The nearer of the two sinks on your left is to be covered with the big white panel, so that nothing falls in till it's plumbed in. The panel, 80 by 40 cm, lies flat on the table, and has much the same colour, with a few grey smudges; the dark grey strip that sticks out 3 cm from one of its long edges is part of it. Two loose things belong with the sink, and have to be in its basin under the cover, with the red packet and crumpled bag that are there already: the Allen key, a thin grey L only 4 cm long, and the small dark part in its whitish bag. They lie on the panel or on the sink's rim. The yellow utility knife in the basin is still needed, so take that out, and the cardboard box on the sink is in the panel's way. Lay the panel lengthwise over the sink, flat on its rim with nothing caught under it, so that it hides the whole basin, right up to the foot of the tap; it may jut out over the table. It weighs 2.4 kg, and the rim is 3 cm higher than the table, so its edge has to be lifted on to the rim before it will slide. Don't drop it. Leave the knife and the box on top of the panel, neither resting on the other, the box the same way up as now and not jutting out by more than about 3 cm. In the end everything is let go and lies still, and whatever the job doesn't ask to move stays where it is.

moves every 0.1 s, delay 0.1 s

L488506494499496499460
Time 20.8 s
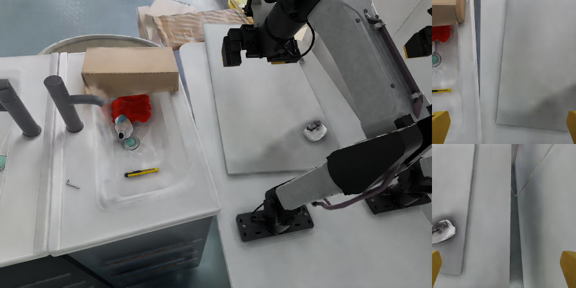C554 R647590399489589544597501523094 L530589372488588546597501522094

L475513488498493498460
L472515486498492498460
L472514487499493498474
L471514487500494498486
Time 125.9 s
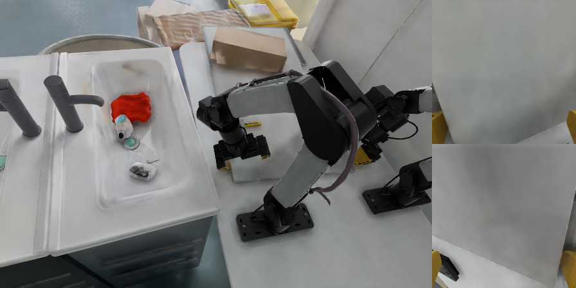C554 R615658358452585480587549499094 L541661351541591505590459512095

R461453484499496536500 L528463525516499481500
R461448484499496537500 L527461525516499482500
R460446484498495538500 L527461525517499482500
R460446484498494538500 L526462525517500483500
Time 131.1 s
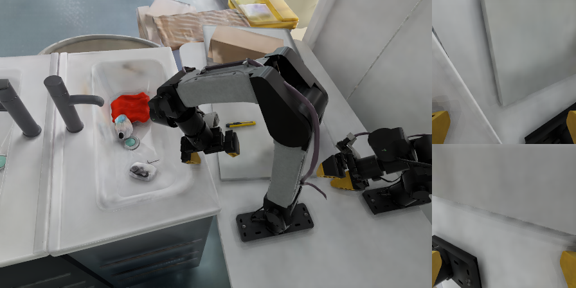C554 R597656337434575506576565506094 L517650346546589500589454498094

R500500500500500500500 L500500500
R498507499
R502508498 L495495503
R500504500 L494495503
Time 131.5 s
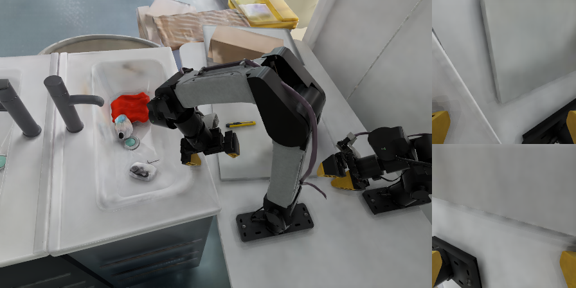C554 R596656338434575506575566505094 L518650345547588499588453499094

R502504499 L494495503
R502504499 L494495503
R506491500497499499500 L504486508501498507500
R510478500494499500500 L514478513501496512500
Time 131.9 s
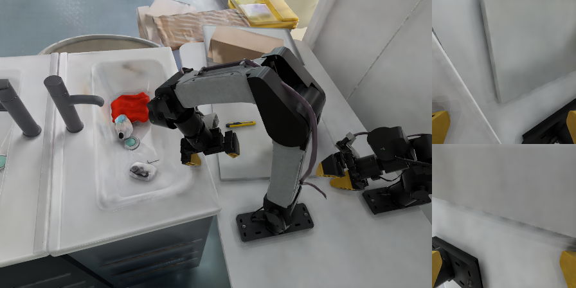C554 R596656338434575506575566505094 L518650345547588499588453499094

R513469510492497503500 L524486519501495515500
R509461519491496509500 L527502521500493516500
R504460519493492512500 L525512517498492511500
R504468519494488513500 L516514507497492508500
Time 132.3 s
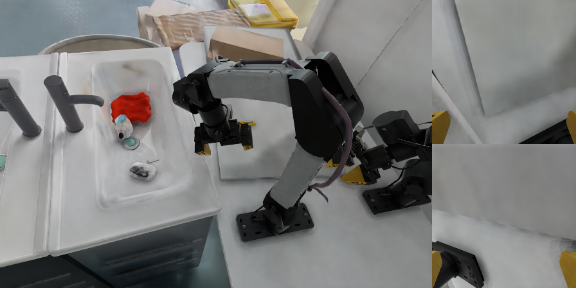C554 R604654342439579502579561492093 L525647351535594502594465498094

R506476522495486513500 L504513502498492507500
R507479526497486513500 L498513500498494507500
R500479519503486513500 L496508500498497506500
R498481520506487513500 L496503499499499506500
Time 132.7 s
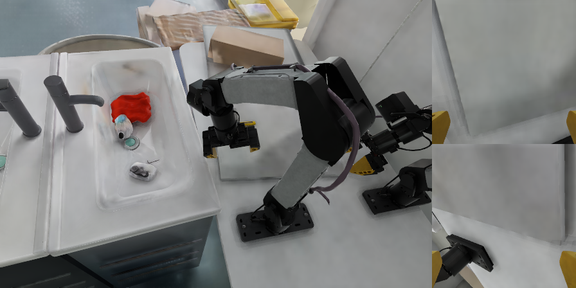C554 R610650350435574486575563481093 L530653353530595503595470506094

R501485520505490510500 L494500500500500505500
R503489522503493508500 L494499500500501505500
R503491520504493507500 L494498501500501505500
R502491518504494506500 L494498501500501505500
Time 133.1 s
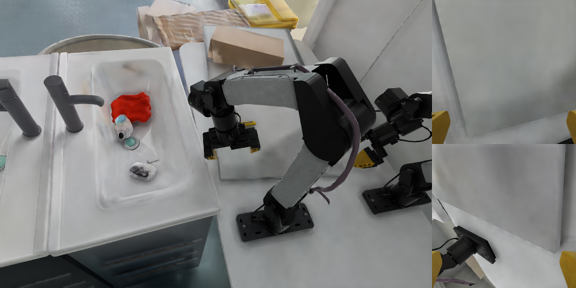C554 R612649355430569480572568484093 L530654352529596502595470508094

R500491515505495505500 L494498501500501505500
R498494511505497504500 L494498501500501504500
R497497509503498503500 L494498501500501504500
R498499507501498503500 L494498501500501504500
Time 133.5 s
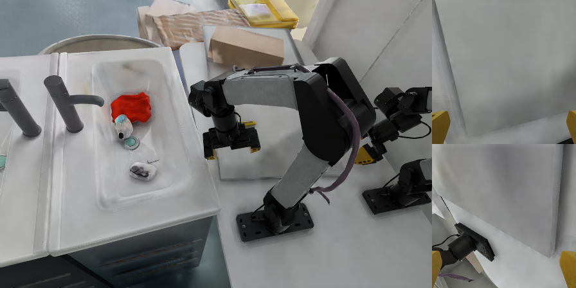C554 R613649357429567478570570486093 L530654352529596502595471508094

R498501507 L494498501500501505500
R498501508502499502500 L494498501500501505500
R498499507 L494498501500502504500
R498498505 L494498501501502504500
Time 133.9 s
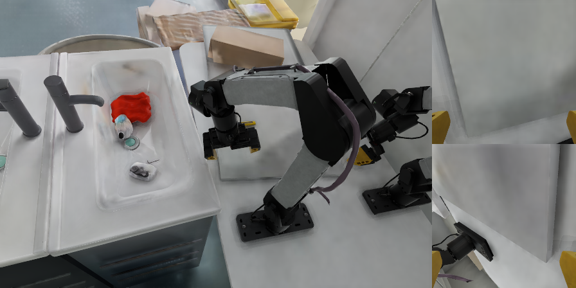C554 R613651358429566476569571486093 L530654352529596502595471509094

R498496505 L494498501501502504500
R498496504 L494498501501502504500
R498496504 L494498501501502504500
R498496504 L494498501501502504500
R498496504 L494498501501502504500
R498496504 L494498501501502504500
R499496504 L494498501501502504500
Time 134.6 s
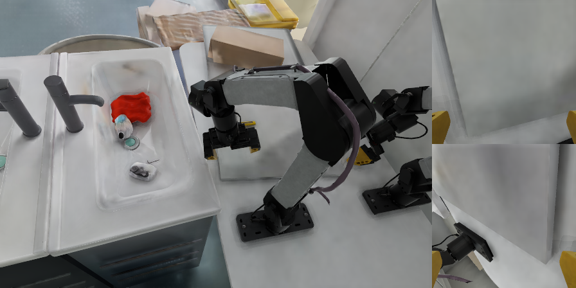C554 R613651358428565476569571486093 L530654352529596502595471509094

R499497504 L495498501500501503500
R499497504 L497499501
R499497504 L498499501
R499497504 L498499501
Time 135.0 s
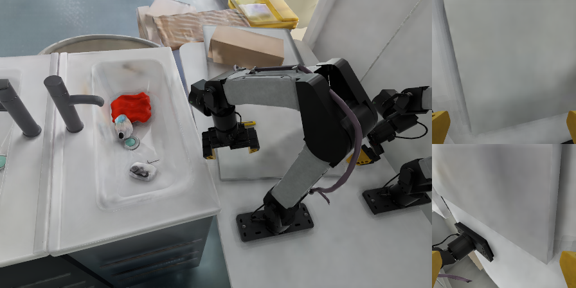C554 R613651358428565476569571486093 L529654352527596502596473508094

R499497504 L499499502
R499497504 L499499502
R499498503 L499499502
L499499502
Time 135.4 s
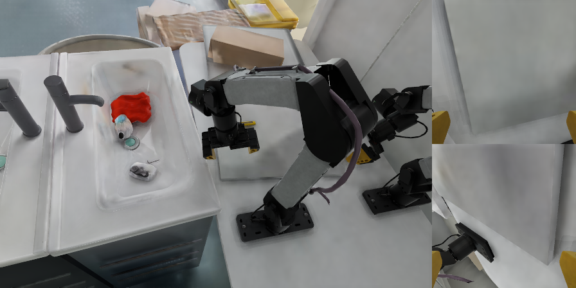C554 R613650359428565477569572487093 L529654352526596501596474508094

L499499502
L499499502
L499499502
R500503500 L500503501
R500507500 L500508499
R499510499 L502512498
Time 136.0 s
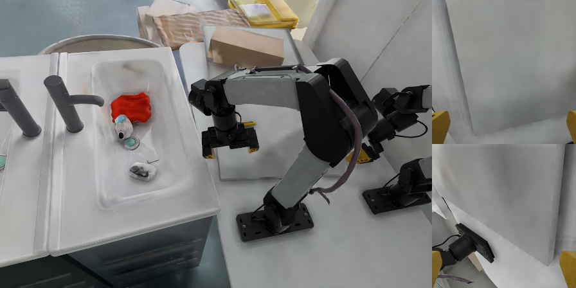C554 R612651359428565477569572488093 L529654353525597503596475507094

R498512496 L506516495
R498513493497500500500 L507517494498500498500
R499515489495500500500 L507518494497500498500
R497515487494500499500 L508517493496500497500
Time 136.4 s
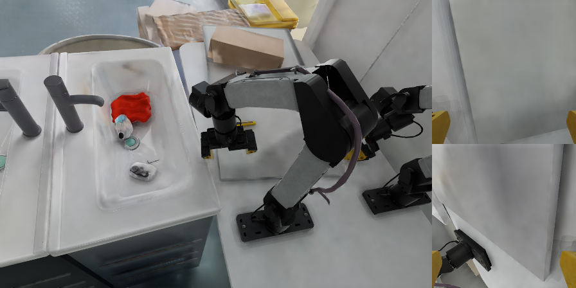C554 R612653362427565480568573490093 L528657354523597505597477506094

R496513487495500499500 L509516493496500496500
R497510487495500499500 L508514492496499496500
R498512485494500498500 L510513493496499496500
R497514484494499497500 L511513493496499496500
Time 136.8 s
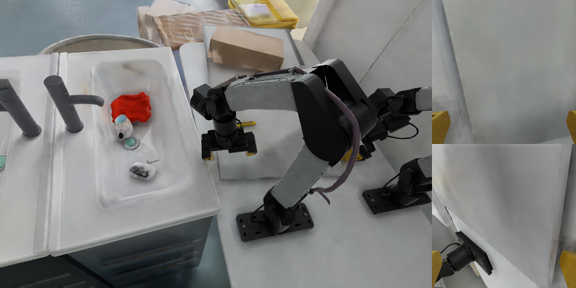C554 R610654363425564481566574490093 L529659354522597505597477505094

R497514483494499496500 L513513493496498496500
R497515482494499495500 L513511492495498496500
R499515482494499496500 L510509492495497496500
R501514481494499496500 L508507494496497497500
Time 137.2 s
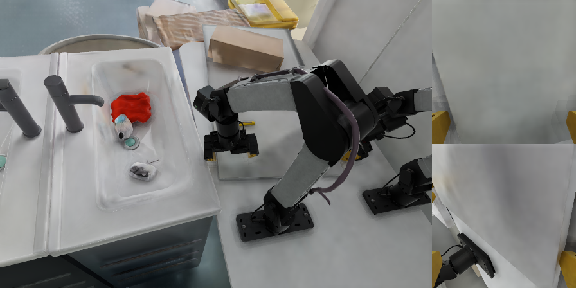C554 R608654364425563481566575490093 L530661354523597505597477504094

R503514481494499496500 L507507494496498497500
R503514481494498496500 L506507493497498497500
R503514481494498496500 L506507493497498496500
R503514481494498496500 L506506493497498496500
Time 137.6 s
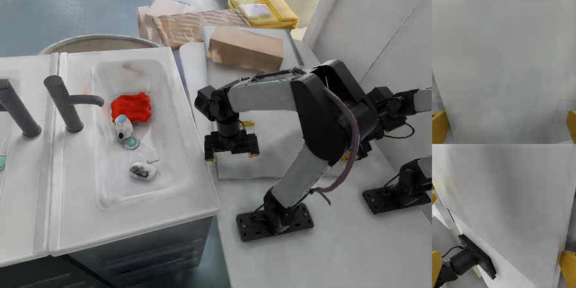C554 R607654364425564482566574489093 L531661354522597504597477505094

R503514481494498496500 L506506494497498496500
R503514481494498496500 L506506494497498496500
R503514481494498496500 L506506494497498496500
R503514481494498496500 L506506494497498496500
R503514481494498496500 L506506494497498496500
R503514481494498496500 L506506494497498496500
R503514481494498496500 L506505494497498497500
R503514481494498496500 L506505495498499497500
R503514481494498496500 L506505495498499497500
R503514481494498496500 L505505495498499497500
R503514481494498496500 L506505495498499497500
R503514481494498496500 L506505495498499497500
R503514481494498496500 L506505495498499497500
R503514481494498496500 L506505495498499497500
R503514481494498496500 L506505495498499497500
R503514481494498496500 L506505495498499497500
R500500500500500500500 L500500500500500500500
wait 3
R501502499497499498500 L495499502499499497500
R503504499494499497500 L491498504498498494500
R505510488493499496500 L492500503499498494500
R506514479494498496500 L494503501500499497500
R507518471493498495500 L496506498
